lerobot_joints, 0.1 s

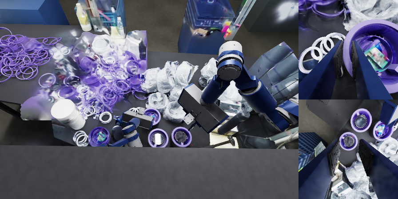R joints -47 74 43 -114 56 123 -57, 334 -178 328, -5 6 -100, 80 60 -1, 32. L joints -84 -111 144 -67 47 54 -53, 486 11 88, 59 -17 -79, -28 -96 0, 13. Torso joints 692. Base. Head 0 60. Camera 119 -3 876, 51 -2 -86, 1 -100 3
{"right_j1.pos": -46.8, "right_j2.pos": 74.2, "right_j3.pos": 42.9, "right_j4.pos": -113.7, "right_j5.pos": 56.1, "right_j6.pos": 123.0, "right_j7.pos": -56.8, "right_grip.pos": 37, "left_j1.pos": -84.1, "left_j2.pos": -110.5, "left_j3.pos": 143.6, "left_j4.pos": -66.7, "left_j5.pos": 46.9, "left_j6.pos": 53.9, "left_j7.pos": -53.1, "left_grip.pos": 15, "t1.pos": 691.9, "forward.pos": 0.0, "left.pos": 0.0, "turn_left.pos": 0.0, "pan.pos": 0.0, "tilt.pos": 60.1}

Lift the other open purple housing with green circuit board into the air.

{"right_j1.pos": -46.8, "right_j2.pos": 74.2, "right_j3.pos": 42.9, "right_j4.pos": -113.7, "right_j5.pos": 56.1, "right_j6.pos": 123.0, "right_j7.pos": -56.8, "right_grip.pos": 36, "left_j1.pos": -83.8, "left_j2.pos": -110.1, "left_j3.pos": 145.3, "left_j4.pos": -73.1, "left_j5.pos": 43.0, "left_j6.pos": 58.0, "left_j7.pos": -46.6, "left_grip.pos": 0, "t1.pos": 691.9, "forward.pos": 0.0, "left.pos": 0.0, "turn_left.pos": 0.0, "pan.pos": 0.0, "tilt.pos": 60.0}
